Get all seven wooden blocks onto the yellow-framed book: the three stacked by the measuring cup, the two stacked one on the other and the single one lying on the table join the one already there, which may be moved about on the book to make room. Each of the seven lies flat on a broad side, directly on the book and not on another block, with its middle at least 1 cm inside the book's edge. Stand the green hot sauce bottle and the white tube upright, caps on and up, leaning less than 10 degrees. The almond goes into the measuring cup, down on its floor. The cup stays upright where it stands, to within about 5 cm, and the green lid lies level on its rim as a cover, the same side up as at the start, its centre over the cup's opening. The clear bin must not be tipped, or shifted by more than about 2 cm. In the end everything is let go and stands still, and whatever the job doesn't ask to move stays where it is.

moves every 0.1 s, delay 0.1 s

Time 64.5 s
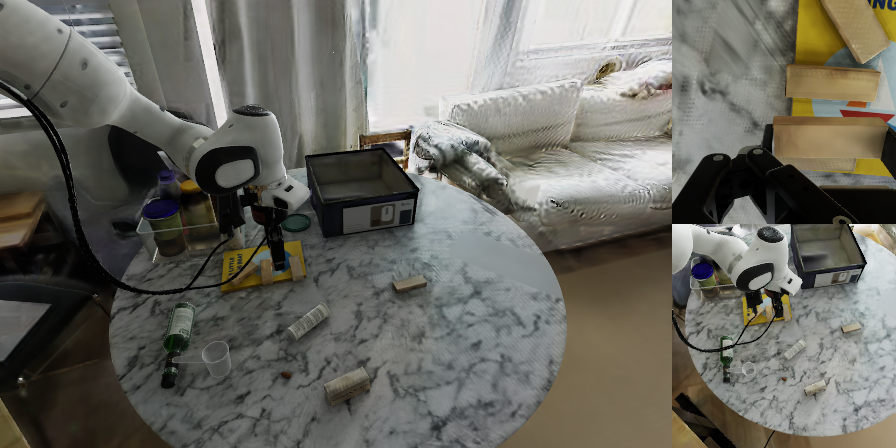C535 R462642413499600502474498597075e385515343

R504520506497505499490
R504517505497504499490
R503515504498504498490
R503514504498504498490
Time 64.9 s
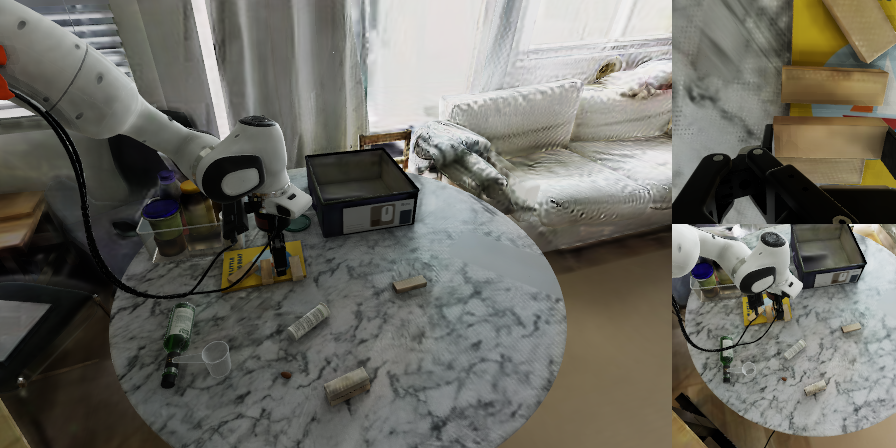C535 R463646414498600501476498597075e386519346

R503515504498503498490
R504516504498503498490
R504517505498503498490
R504515505499503498490
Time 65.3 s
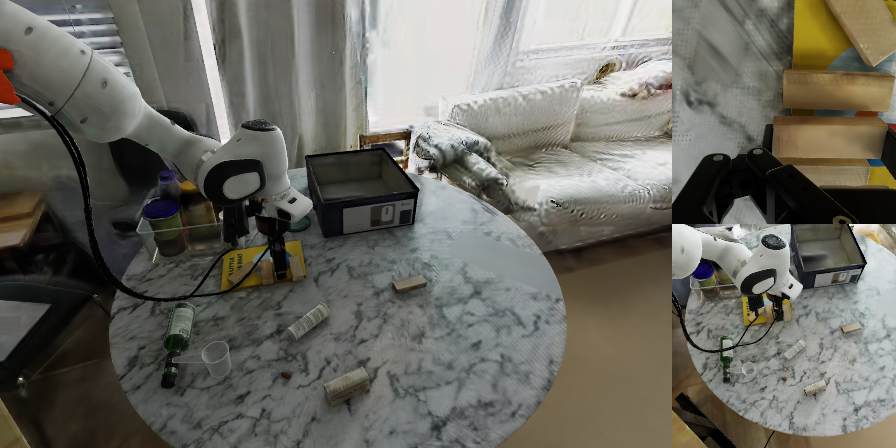C535 R462648414498600501476499597075e387520346

R504512505499503497490
R504509505499503497490
R504507505499503497490
R503507505499503497490
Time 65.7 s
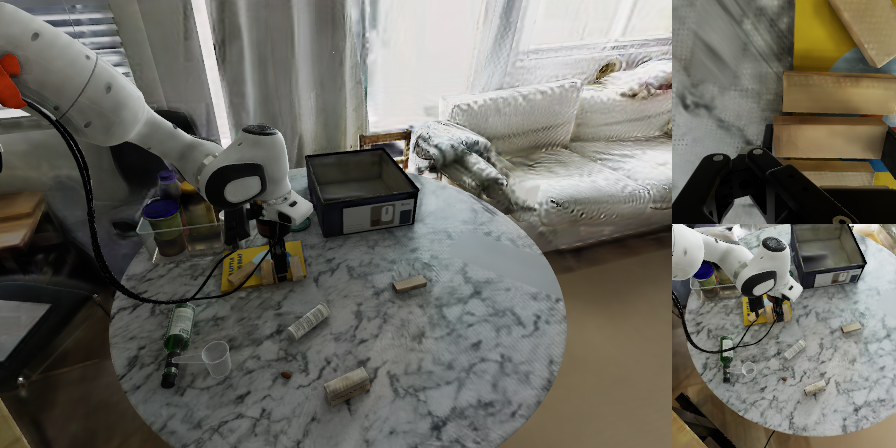C535 R462650414498600500477499597075e387521347

R503507505499503497490
R503507504499503498490
R503507504499503498490
R503507504499503498490
R503507504499503498490
R503507504499503498490
R503506504499502498490
R503505503
R502503502
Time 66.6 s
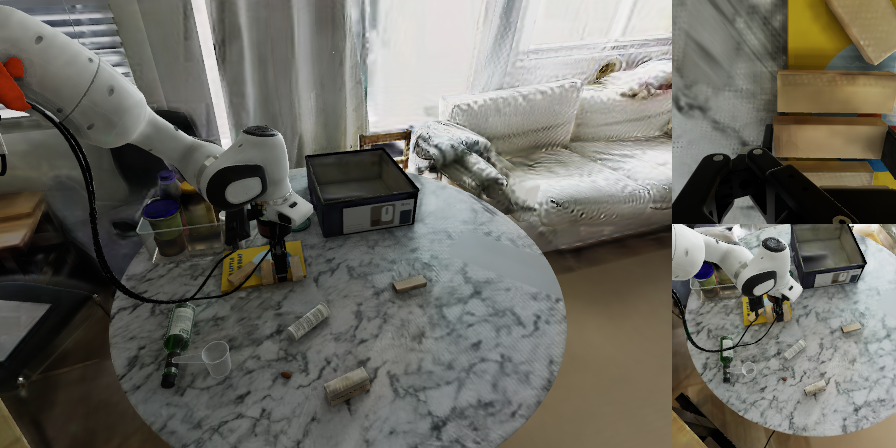C535 R463651414498600500478499598075e387522348

R502501500
R502501499
R502501499
R502501499
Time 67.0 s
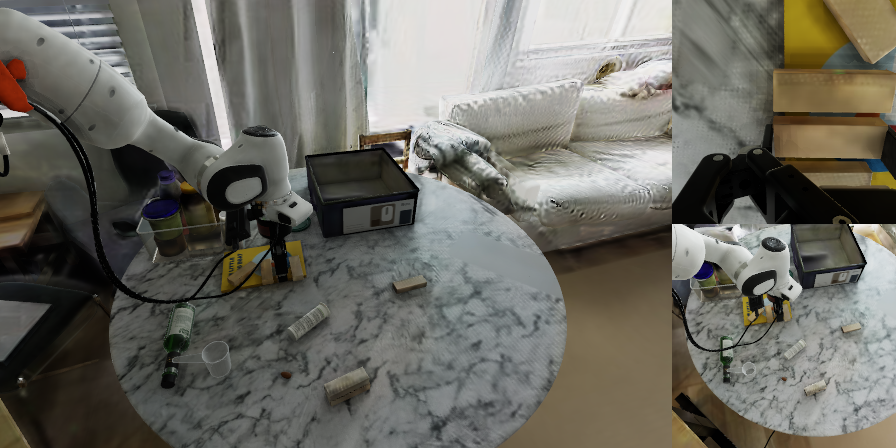C535 R463651415499600500479500598075e387522348

R502501499
R502501499
R502501499
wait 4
R500501499499500499514
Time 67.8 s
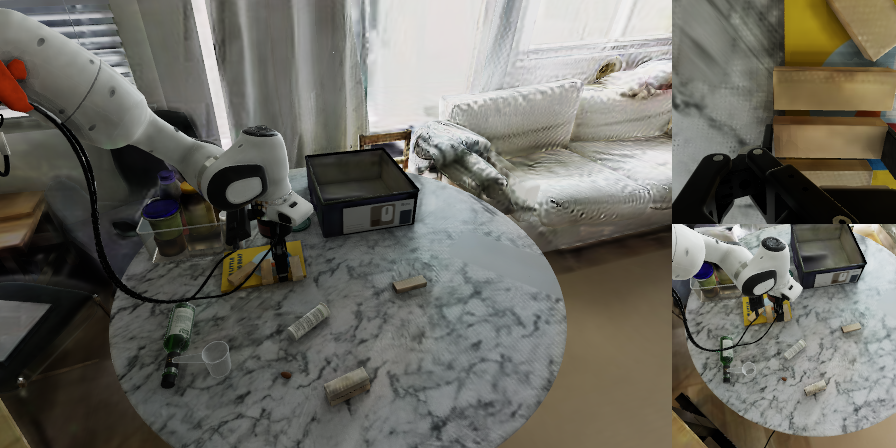C535 R463651415499600500479500598075e387523349

R500501499499500499512
R500501499499500499512
R500500499500500500506
hold
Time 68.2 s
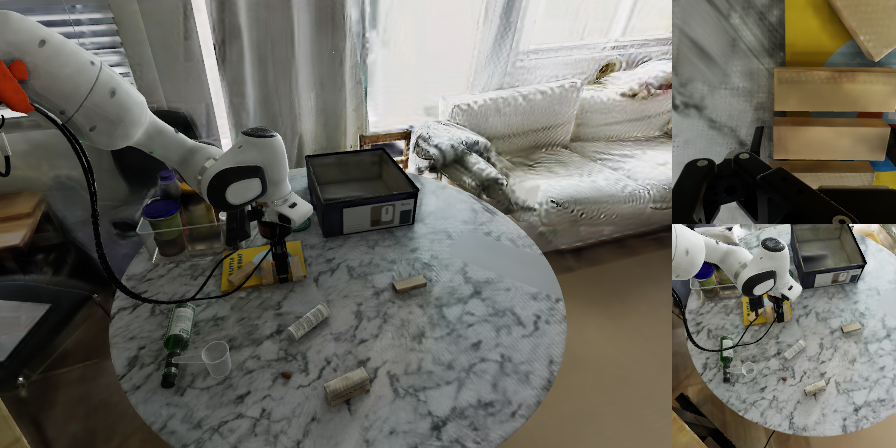C535 R463652415500600499479501598087e387523349

R500497500
R499497500
R499497500
R499497500
R499497500
R499497500
R499497500
R499497500
R499487500
R499477499
R502461491500499500500
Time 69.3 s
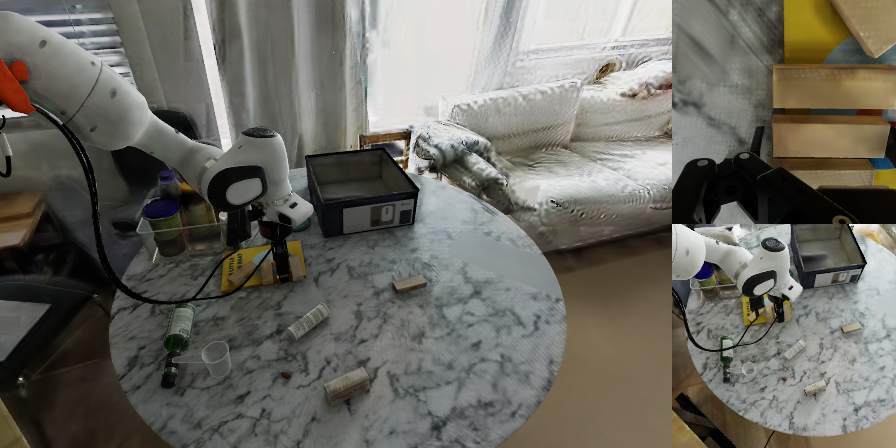C535 R464651416501600500479500598087e386522348

R504448481
R508452466498497502500
R509462455498496503500
R509474447498494503500
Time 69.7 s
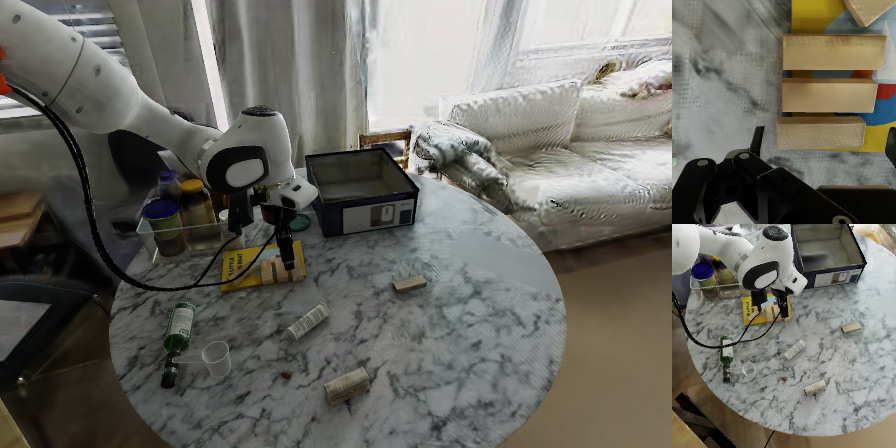C535 R469638412503600501479499598087e386517344

R503486457498495503500
R503491457498494503500
R504492457498493503500
R508491453498493502500
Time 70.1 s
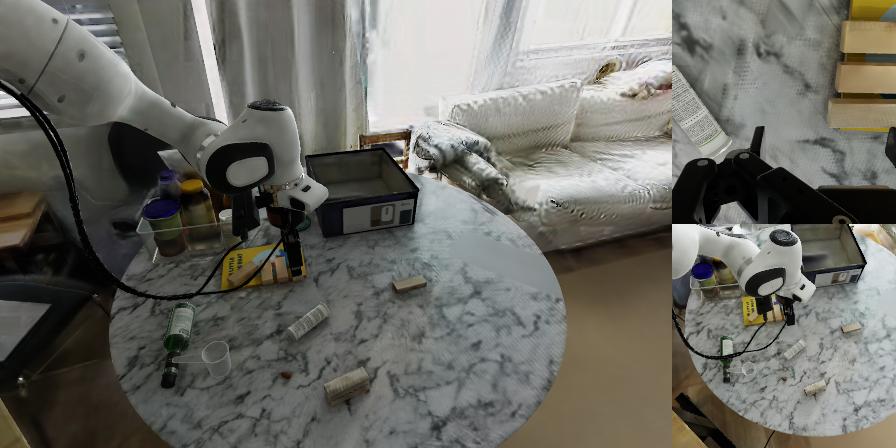C535 R474635401502600501477500597087e387512339

R506492460499494502500
R507491459499494502500
R508490458500493502500
R510490454500492502500
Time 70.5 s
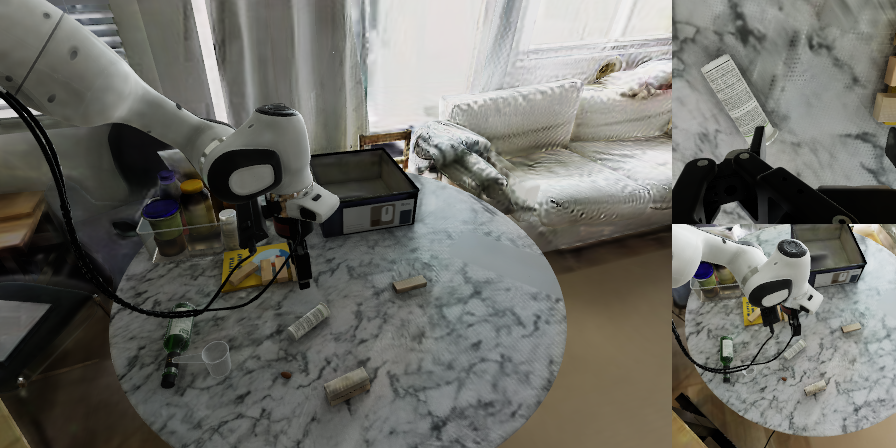C535 R478634391501600500474501597087e388511336

R507491462500493501500
R508491461500494501500
R508491460500493501500
R511491456500493501500
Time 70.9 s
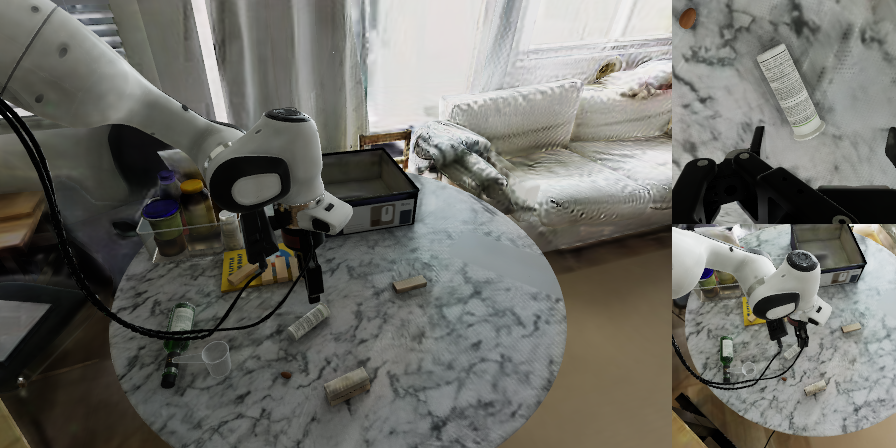C535 R483633380501600499471501596087e389509331

R507492463500494501500
R508492462500494501500
R509491461500493501500
R511491457500492501500
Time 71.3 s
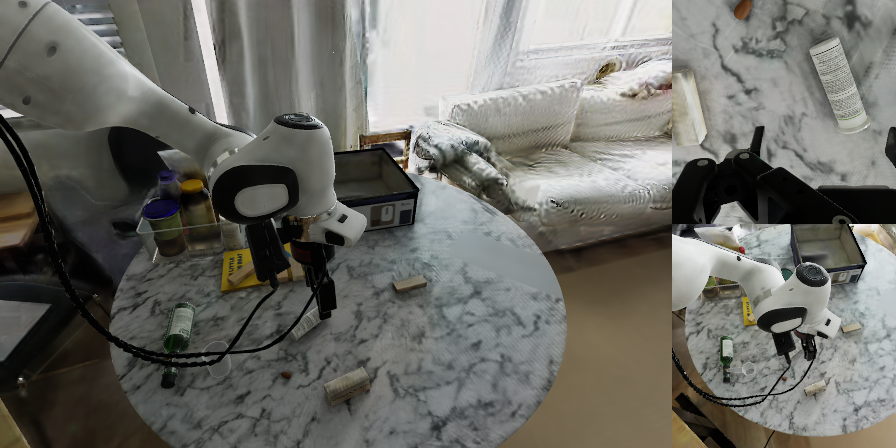C535 R488631368501600499468501595087e391507327

R507492465501493501500
R508492463501494501500
R508491462501493502500
R510491458501493502500
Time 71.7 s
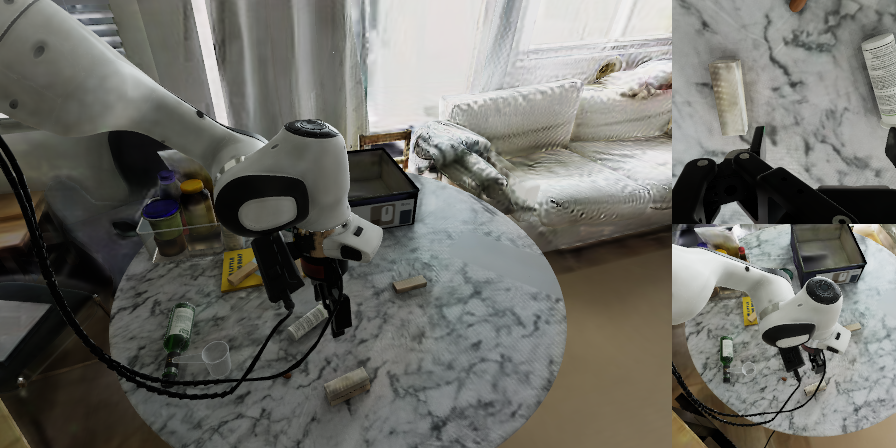C535 R494630357501600499464501593087e393506324

R506492466501494502500
R505497468501494502500
R503501472501494502500
R503504475501494502500
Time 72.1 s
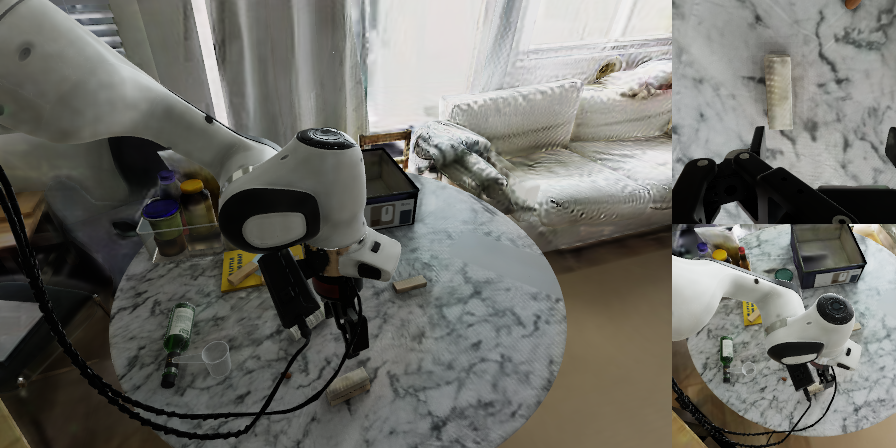C535 R498629346502600499461502592087e395506321

R502505477501495502500
R500509484501496502500
R499513491501496502500
R498515496502497502500
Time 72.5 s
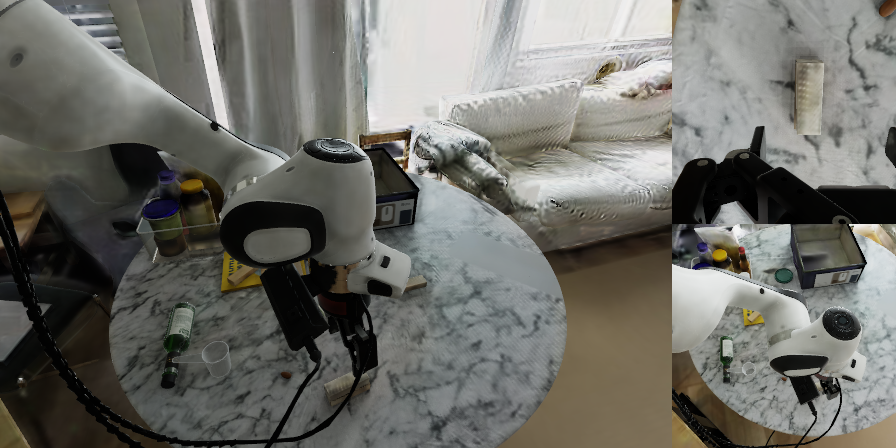C535 R500630340501600498459502591087e396506319

R498516499502497502500
R499515499502497501500
R501513500502497500500
R501513500503497500500
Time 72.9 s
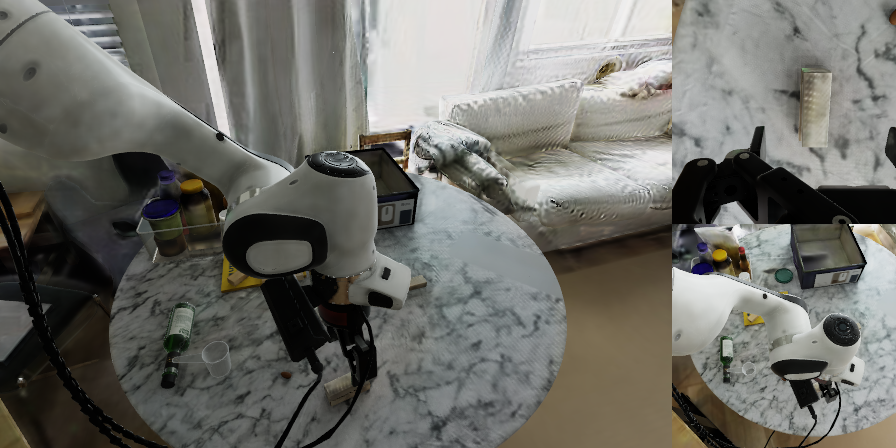C535 R499634339500600498459502591087e397508320

R501511501503498500500
R500508501503498500500
R500505501502498500500
R500504502502497500500
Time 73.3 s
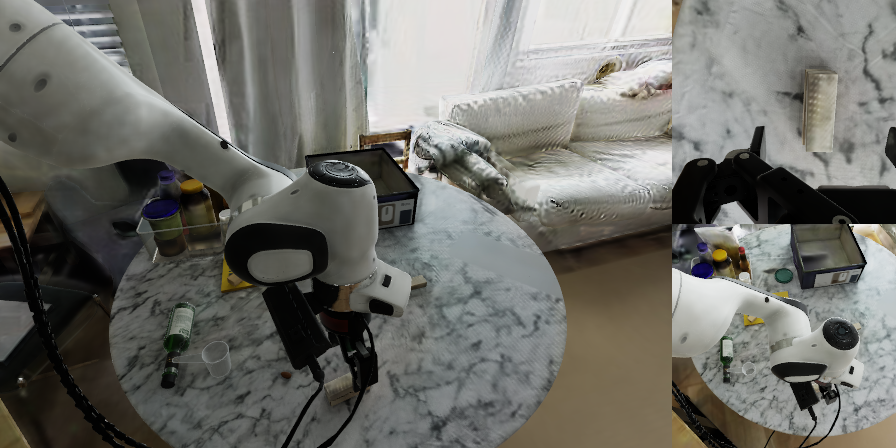C535 R499636338500600498459502591087e398509320

R499503503503497500500
R499503503503497500500
R499503502503498501500
R499503502502498501500
R499503502502498501500
R499503502502498501500
R499503502502498501500
R499503502502498501500
R499502502502498501500
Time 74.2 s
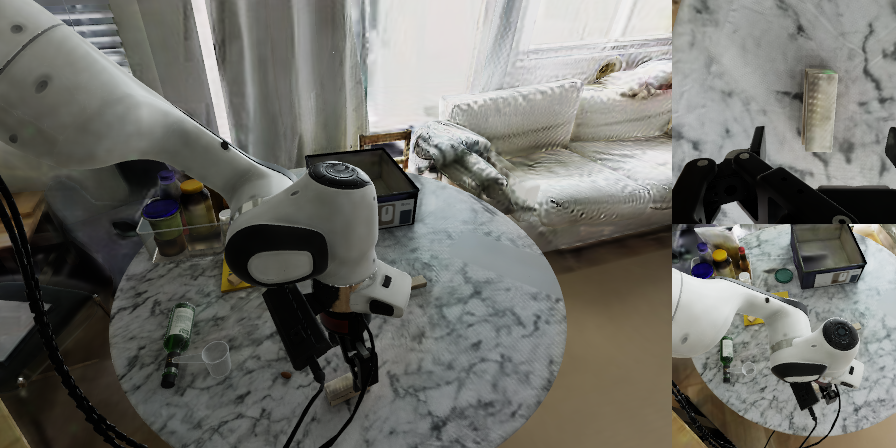C535 R499636338500600498458502591087e398509320

hold
hold
hold
hold
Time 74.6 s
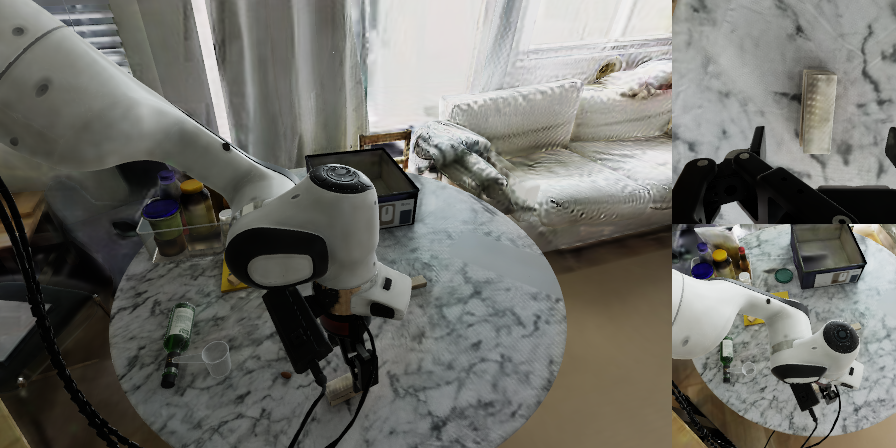C535 R499636338500600499457500590087e399509320

hold
hold
hold
R501508500500500500460
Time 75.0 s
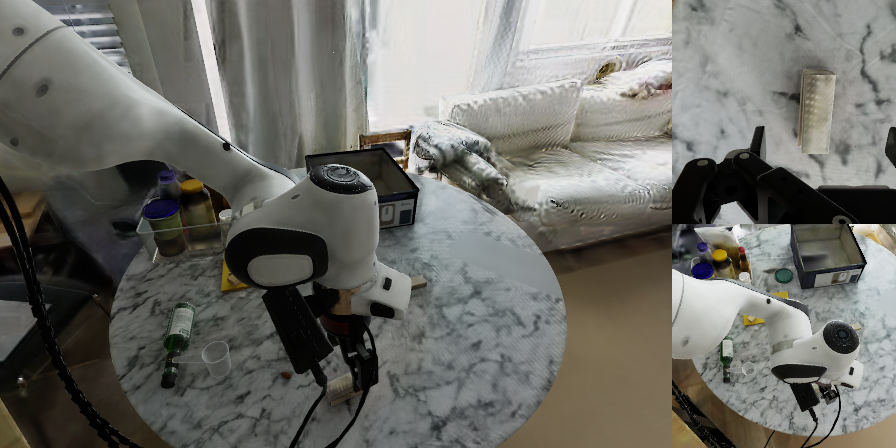C535 R499636339499600500457500590087e399509320

R500515500500501500460
R501519499500501500460
R502520499500501499467
R503518499500500499476
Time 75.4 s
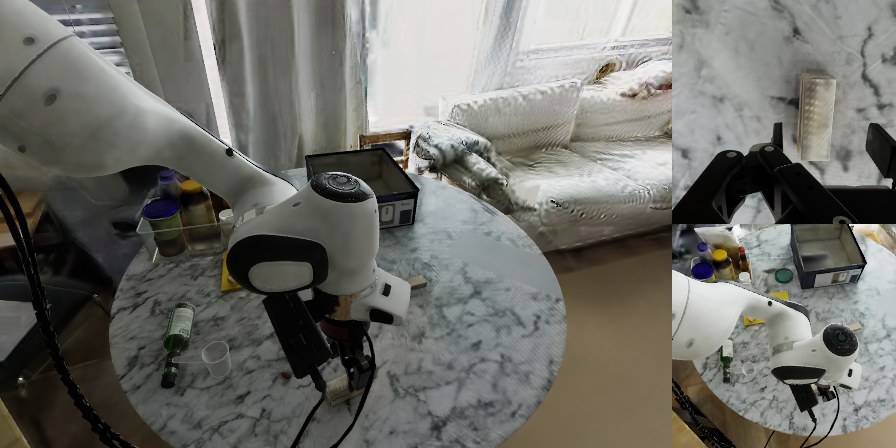C535 R499640339499600500457499590058e400510320

R503514500500500499487
R503511500
R503509501
R503509501
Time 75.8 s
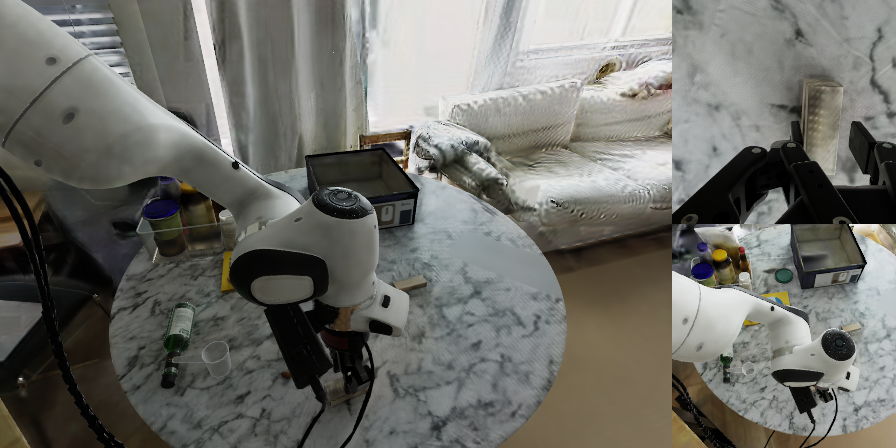C535 R499644338498600500458499591040e402512321

R503510501
R503508500
R503506500
R503503500
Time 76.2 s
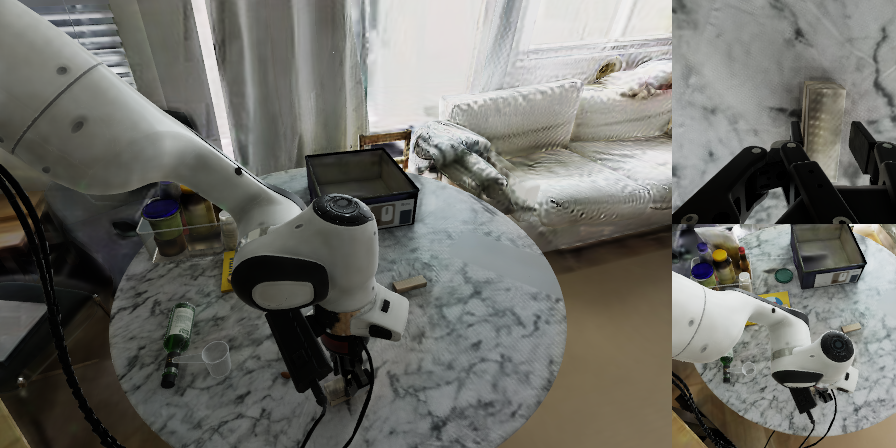C535 R499646339498600500458499591040e403513321

R503501500
R502501501
hold
hold
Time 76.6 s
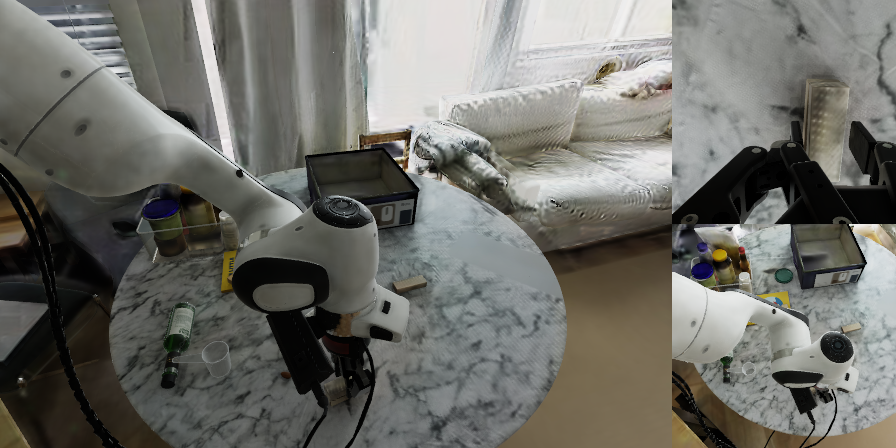C535 R499647339499600500458500591040e403514321

hold
hold
R500500500500500500460
R500500500500500500460
R500500500500500500463
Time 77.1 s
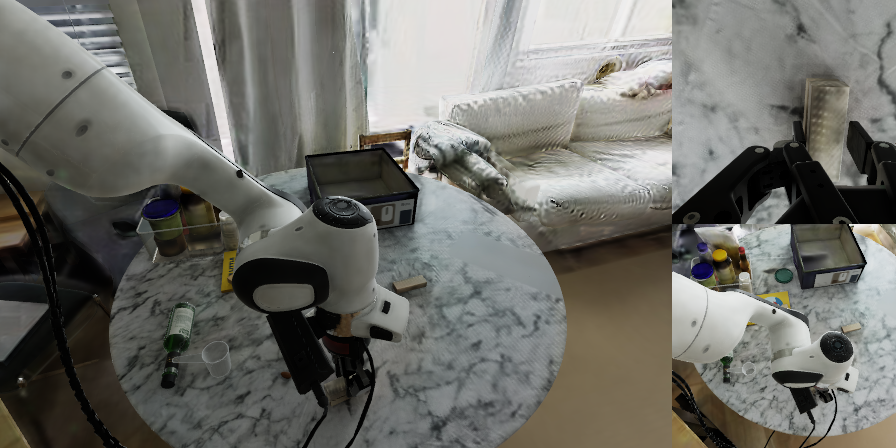C535 R499647339499600500457500591027e403514321

R500500500500500500473
R500500499500500500475
R500500499500500500475
R500500499500500500475
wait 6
R499492500
R499485500
R497470505500498500490
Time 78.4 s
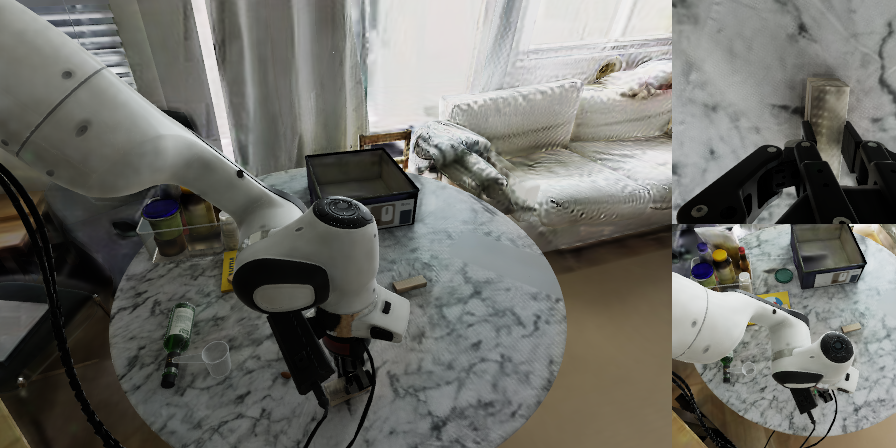C535 R500647339500600500457500591024e403514321

R494455508500497500490
R487454520499492501490
R479458529498487502490
R476469529497486502490
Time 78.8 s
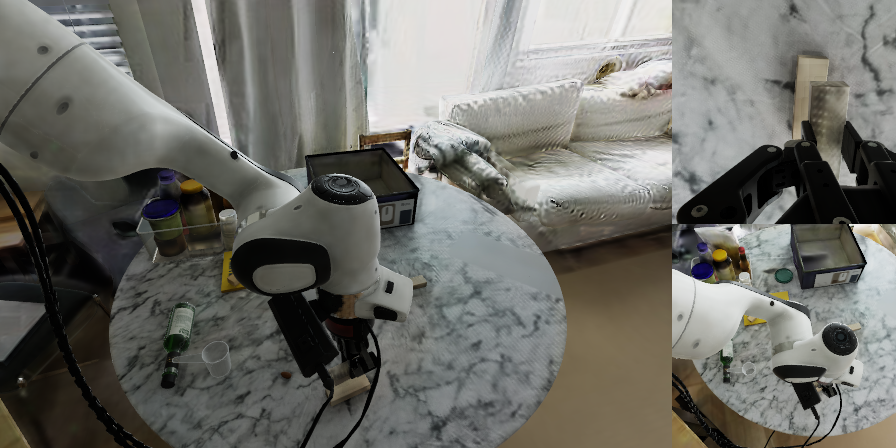C535 R501638343502600502454499589024e400511321

R474482533497485502490
R473491534497483502490
R473495533496483502490
R473495535496482502490
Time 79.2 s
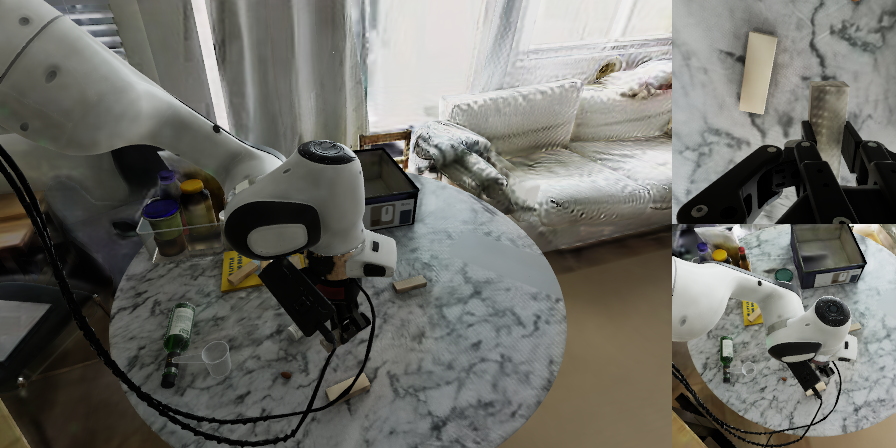C535 R497634355502600503441499581024e397508322

R475495537496481502490
R477494536497482502490
R478495536496482502490
R479496536496481501490
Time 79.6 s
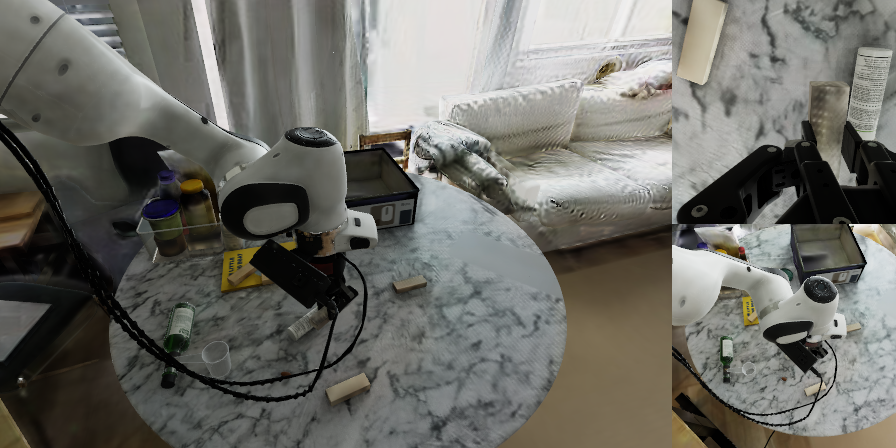C535 R490634370501600503426498567024e395509325

R481497535496482501490
R481499537496481501490
R482500537495481501490
R483500536495482501490
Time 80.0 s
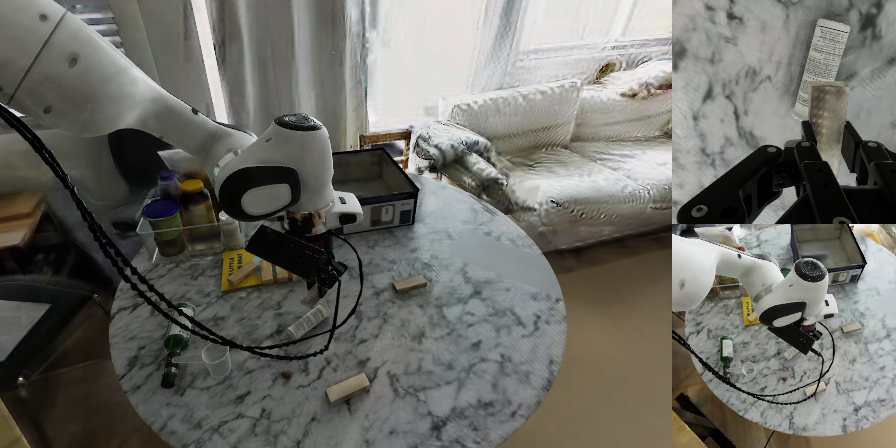C535 R486633382501600504416499554024e394510328

R483501537495482501490
R484501538495481501490
R485501537495482500490
R485500538495482500490
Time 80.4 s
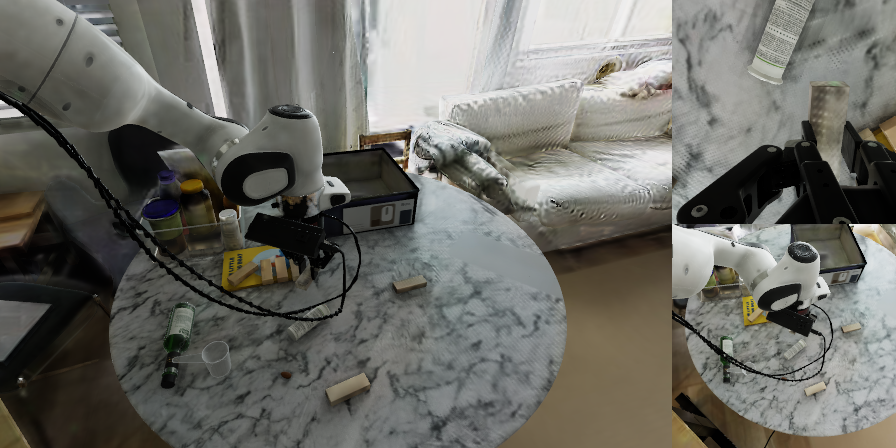C535 R480634397500600504407499536024e394512332

R484500538495481500490
R485500537495482500490
R485501538495481500490
R485501539495481500490
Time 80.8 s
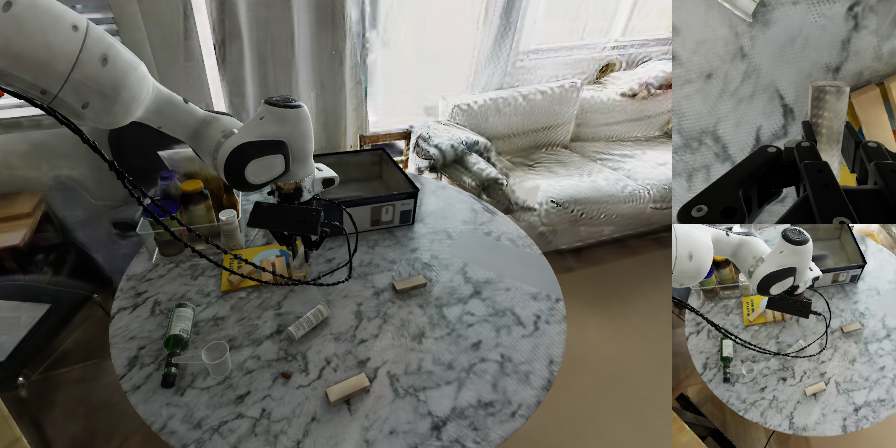C535 R476634408500600504402499521024e394516336

R486501537495482499490
R486501538496482499490
R486501539495481499490
R487501538495482499490
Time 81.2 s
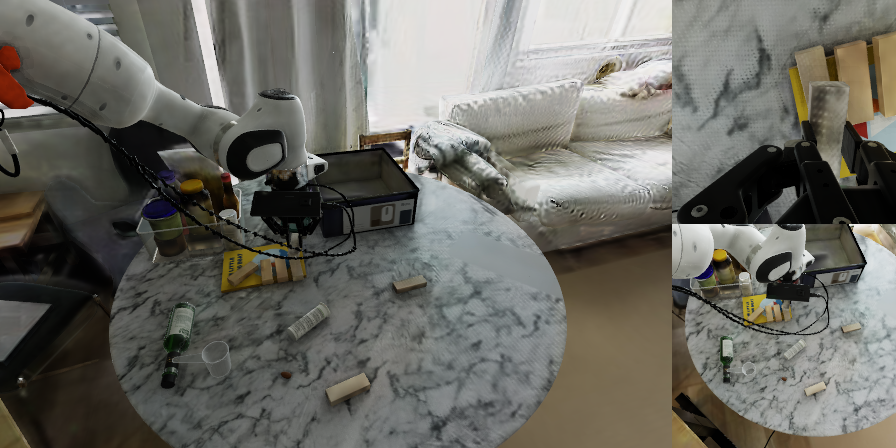C535 R471634423499600504400499501024e395521341

R488508537495482499490
R490514534495484499490
R493516527495487499490
R497520518495491498490
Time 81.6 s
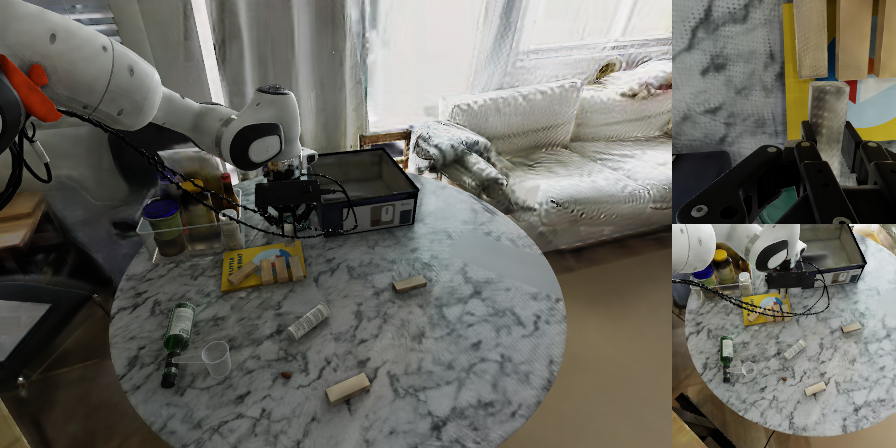C535 R467637434498600503401499485024e395527345

R500521510496494498490
R501519504496496498490
R501513501496497498490
R502510501496498498490
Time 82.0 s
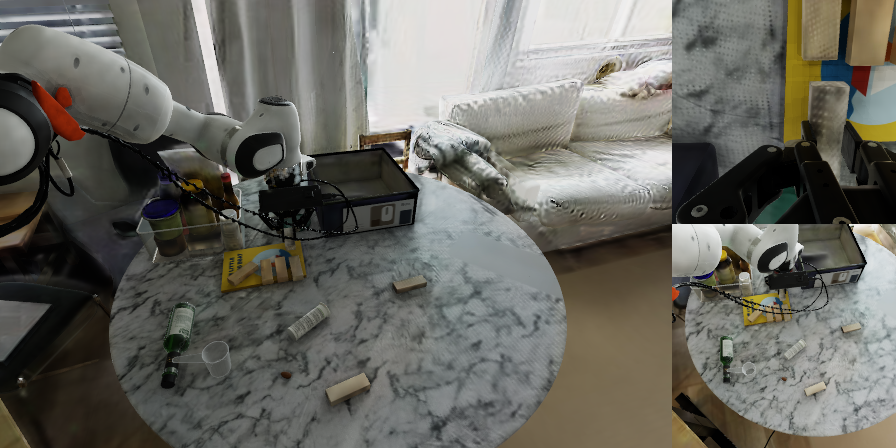C535 R466643437498600503402498481024e396533348

R502508501497498497490
R502507500497498497490
R501508500497498497490
R502508500497499497490
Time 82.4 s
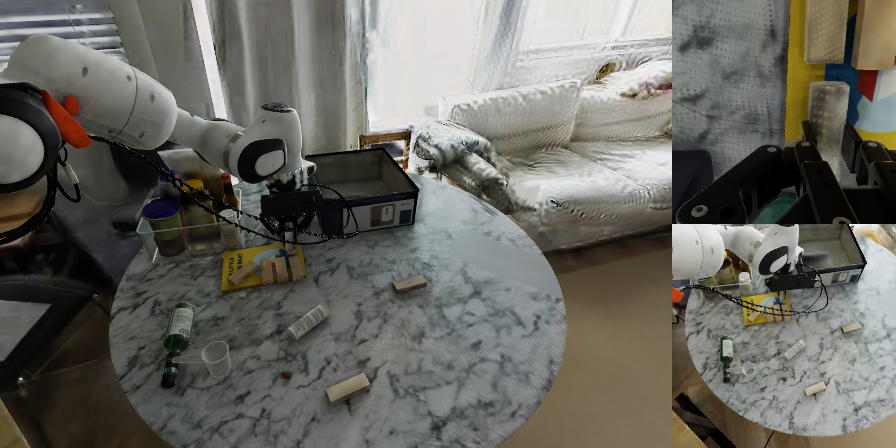C535 R466646437497600502402497480024e397535349

R502509501497499497490
R502507501498499497490
R502504501498499497490
R502501501498499497490
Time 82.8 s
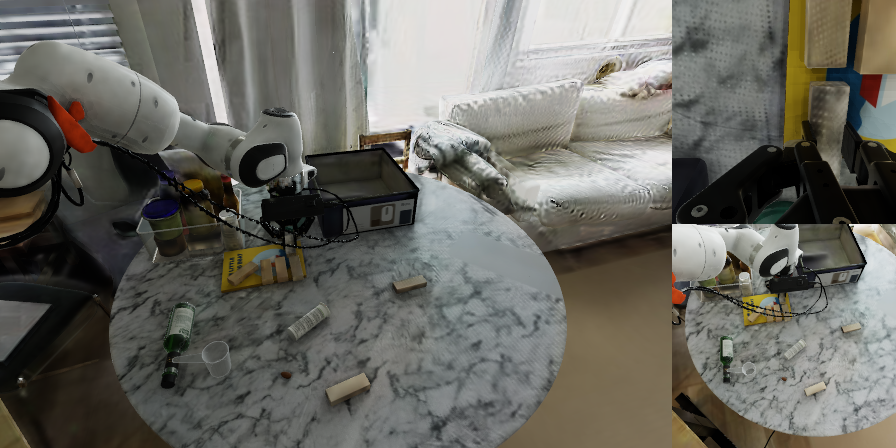C535 R466648437497600501402497480024e397536349

R502501501498499497490
R502501501498499497490
R502501501498499497490
R502501501498499497490
R502501501498499497490
hold
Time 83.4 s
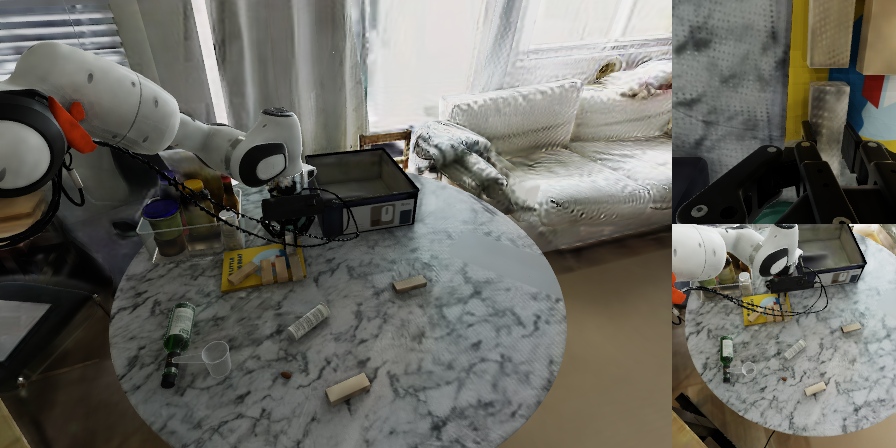C535 R466649437498600501402498478024e397536350

hold
hold
hold
hold
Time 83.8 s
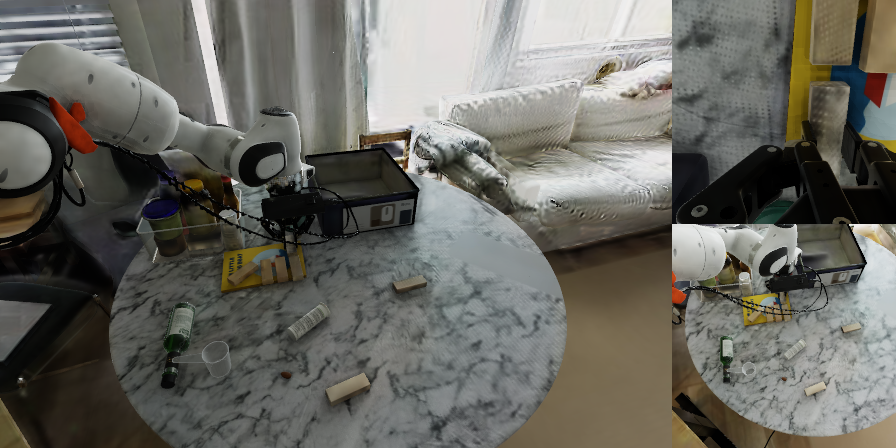C535 R466649437499600500403499477024e397537350

R501500499499502499515
R501500499499501499515
R500500499499501500515
R500500499500501500509
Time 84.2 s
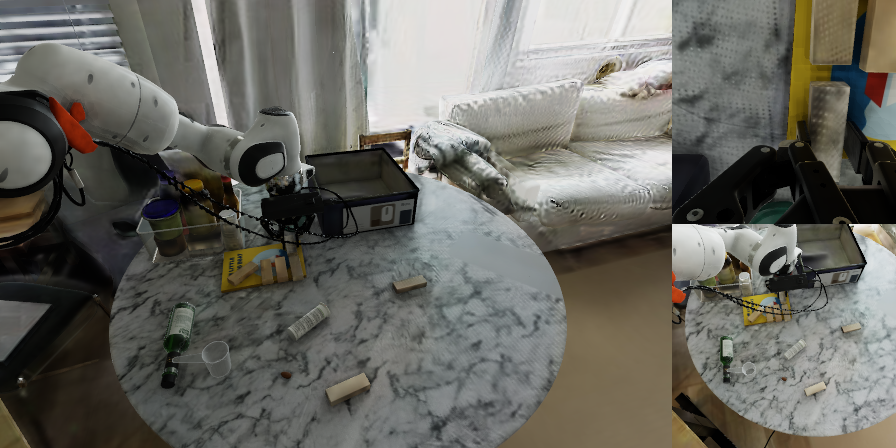C535 R466649437499600500402499478035e397537350

hold
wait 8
R499489499
R499478499
R502462491499503500500
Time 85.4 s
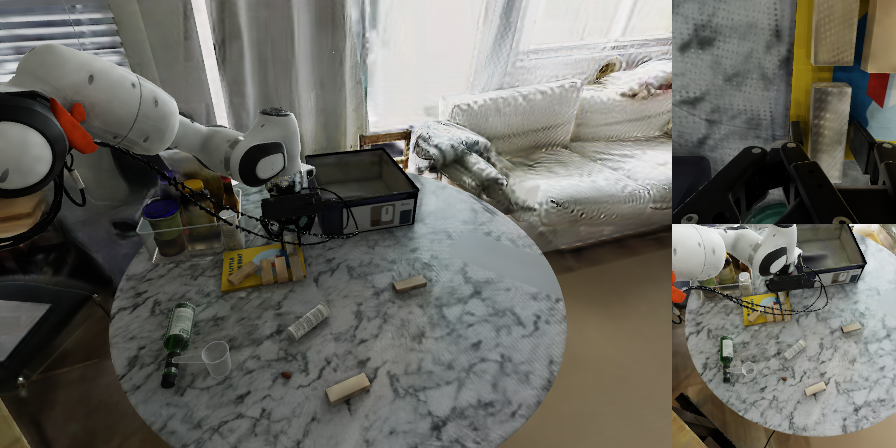C535 R467648437500600500402500479040e397536350

R504449481498506501500
R507455466497511502500
R507466453496515504500
R506479447496516505500
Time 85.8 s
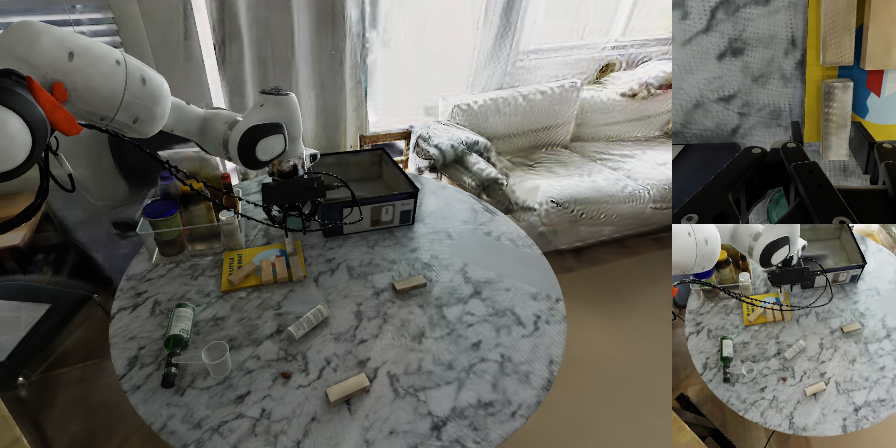C535 R472636433503600500401503488040e396530347

R505490444496518506500
R504494444496518506500
R503496446496518506500
R502495447497519506500
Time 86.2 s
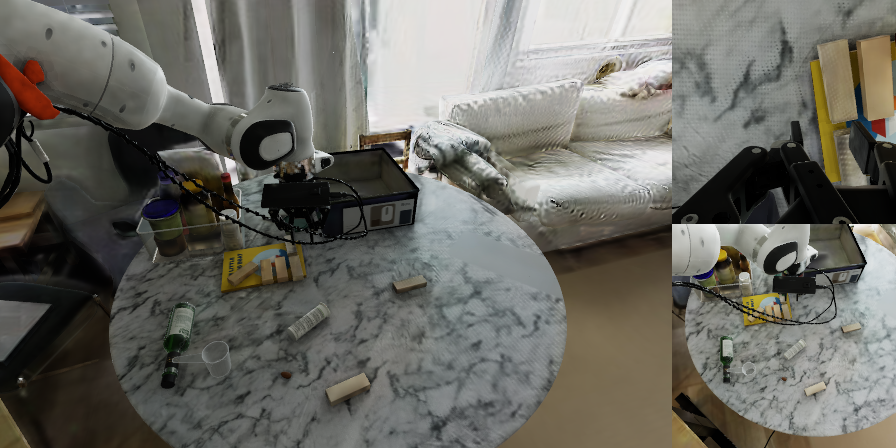C535 R477634420501600496400501504040e396525343

R502494448497519506500
R502493449498519505500
R503492449498519505500
R502492449498519505500
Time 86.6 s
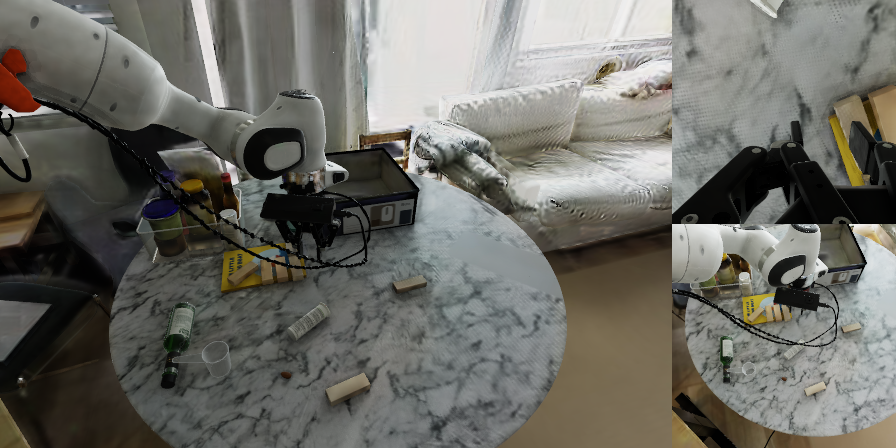C535 R482634405499600493403500523040e397521339

R503493451498519506500
R502494451498519506500
R502494451498519506500
R502494452498518506500
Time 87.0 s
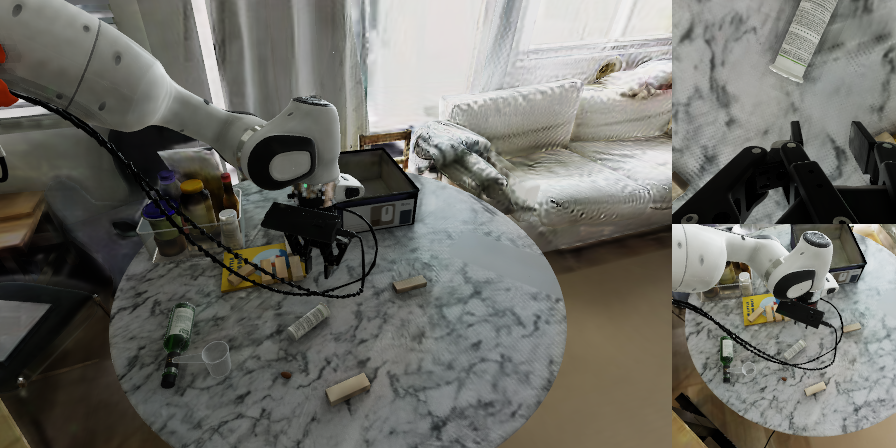C535 R487633391496600491409500541040e398518335

R502493453498518506500
R502493454498519505500
R502493455499519505500
R502494455499519506500
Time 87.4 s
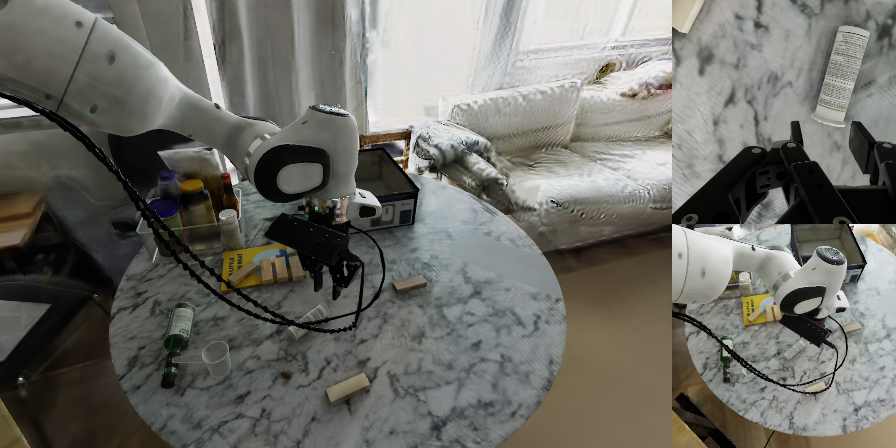C535 R492633376493599490418500557040e399516331

R502494455499519506500
R503494455499519506500
R503494456499519506500
R503494457499519506500
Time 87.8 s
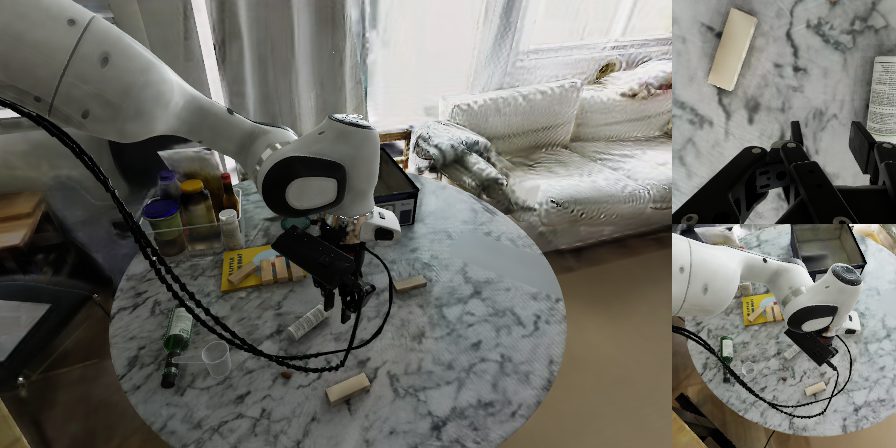C535 R496632362490599489431501572040e401516328

R504494458499519505500
R503499461500518505500
R502503466500516505500
R500507472500514505500
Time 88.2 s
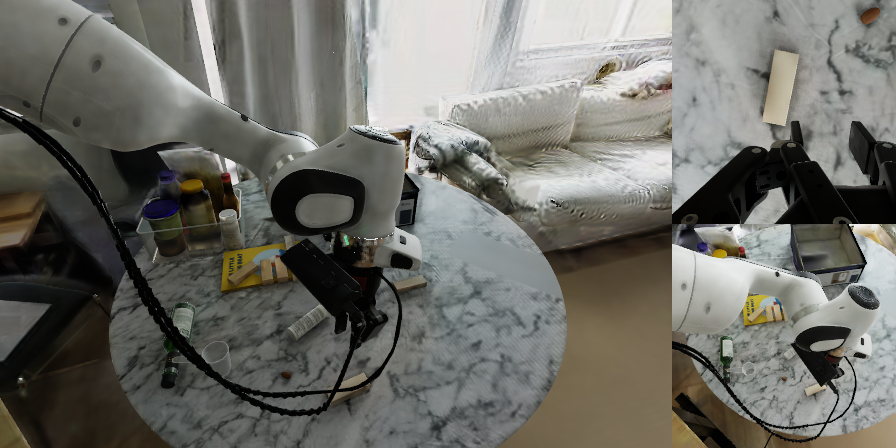C535 R500631348487599489445502584040e403516325

R498509478500511505500
R495513487501508505500
R493515494501505505500
R492516498501503504500
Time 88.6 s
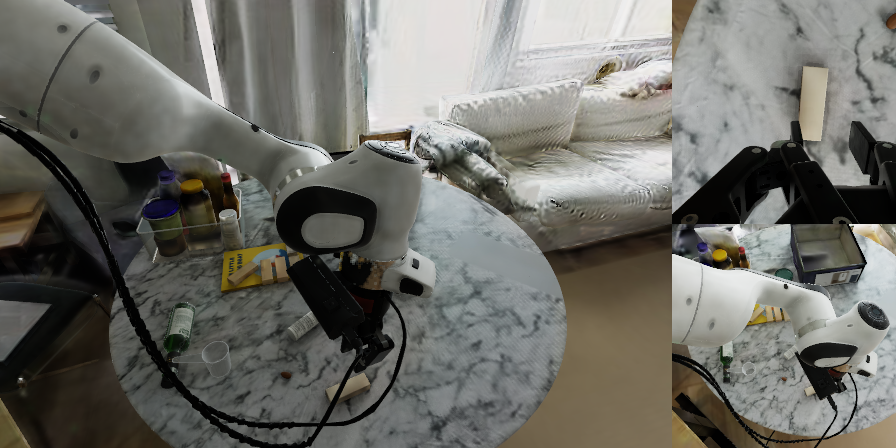C535 R502633340485598490455502589040e405516323

R493515500501502504500
R494514500502502503500
R496513500502502503500
R497513500502502502500
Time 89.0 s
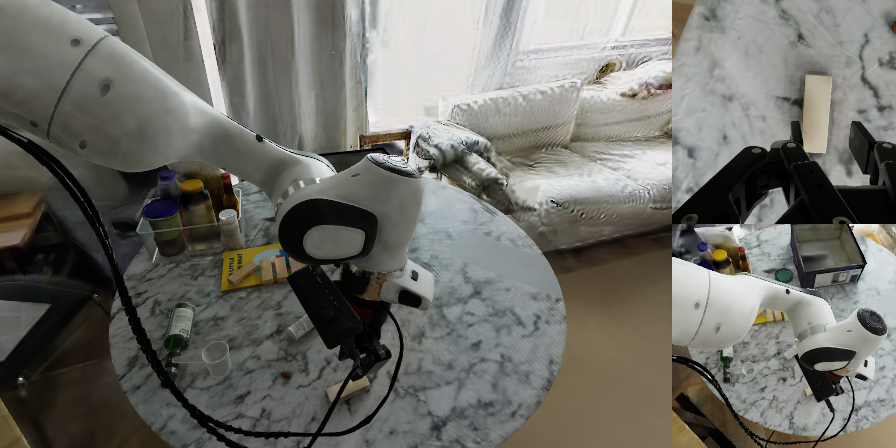C535 R500637339483598489456502590040e406518323

R498512500502502502500
R498510501
R498507502
R499505503
